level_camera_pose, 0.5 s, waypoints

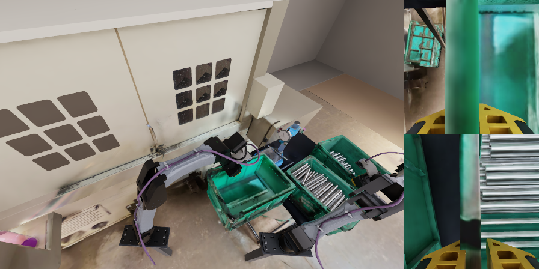R 758 732 356, -15 87 47, 94 -2 35, 12. L 157 666 368, 44 89 11, 41 -9 -91, 8. Camera 858, 1 75 66, 100 -1 0
R689683339485587547594498535012 L539667342544589511541491409008

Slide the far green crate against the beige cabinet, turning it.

R689677347486584552594495534000 L539667342544589511541491409000
